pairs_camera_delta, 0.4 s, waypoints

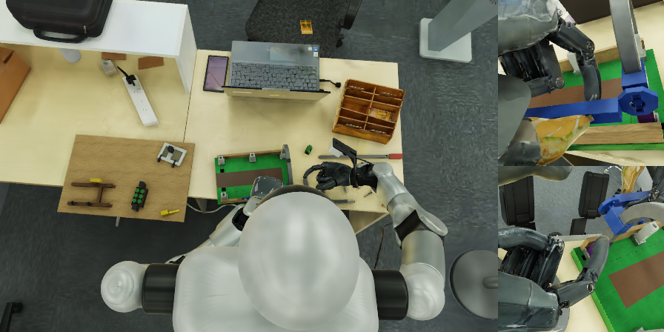R 206 50 1242, -84 49 -23, -48 -47 74, 55, tips 24 100 131, 18 160 138, 2 107 74, -19 110 78, -39 109 74. L 102 99 1262, 16 32 93, -6 95 -32, 12, tips 56 -118 110, 55 -138 127, 28 -105 67, 7 -114 72, -12 -119 68. Camera 1323, 0 -33 -94

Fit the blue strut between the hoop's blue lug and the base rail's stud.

R: position x=+0 y=+0 z=+0 rotation rx=+0.0 ry=-0.1 rz=+0.0 grip=+4 thumb thumb_x=+0 thumb_y=+0 thumb_z=+0 index index_x=+0 index_y=-1 index_z=+0 | L: position x=+0 y=-7 z=+2 rotation rx=-0.1 ry=+0.2 rz=+0.1 grip=-12
